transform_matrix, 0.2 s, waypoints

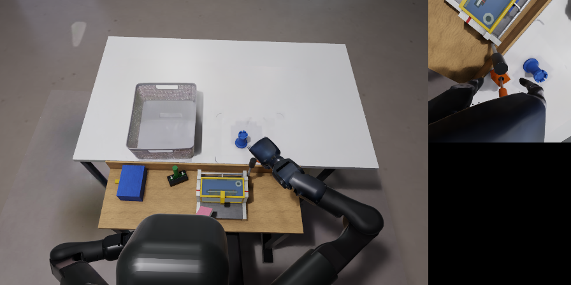R 480 -218 197, 18 4 -98, 75 64 17, 53, tips -18 86 169, -19 155 180, -22 93 113, -40 97 114, -58 100 109. L 252 1 61, 69 -46 -56, -29 -88 37, 53, tips -12 100 158, -12 174 163, 3 107 105, 22 112 108, 41 115 108. Camera 29 -47 1141, 48 -1 -88, 2 -100 2
right matrix: -0.641 0.746 0.181 0.480 0.763 0.645 0.044 -0.218 -0.084 0.167 -0.982 0.197; gripper: 0.053; thumb: -0.018 0.086 0.169; index: -0.019 0.155 0.180; middle: -0.022 0.093 0.113; ring: -0.040 0.097 0.114; little: -0.058 0.100 0.109
left matrix: 0.659 -0.294 0.693 0.252 0.090 -0.883 -0.460 0.001 0.747 0.366 -0.555 0.061; gripper: 0.053; thumb: -0.012 0.100 0.158; index: -0.012 0.174 0.163; middle: 0.003 0.107 0.105; ring: 0.022 0.112 0.108; little: 0.041 0.115 0.108

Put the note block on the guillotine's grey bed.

right matrix: -0.648 0.744 0.164 0.481 0.757 0.653 0.028 -0.214 -0.086 0.143 -0.986 0.188; gripper: 0.049
left matrix: 0.555 -0.341 0.758 0.246 0.018 -0.907 -0.421 -0.013 0.831 0.248 -0.497 0.048; gripper: 0.004
